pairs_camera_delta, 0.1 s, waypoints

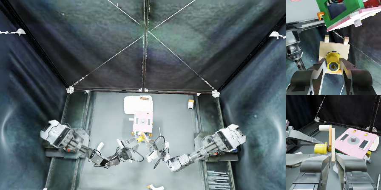R 24 270 1004, -60 -45 66, 79 -45 41, 6. L -27 270 1017, 79 -45 41, -50 -87 1, 22. Camera 1254, 2 -44 -90

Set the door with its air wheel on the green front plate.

R: position x=+0 y=+0 z=+0 rotation rx=+0.1 ry=-0.3 rz=-0.6 grip=-6 | L: position x=+4 y=+0 z=-1 rotation rx=+23.0 ry=-13.2 rz=+11.6 grip=-22
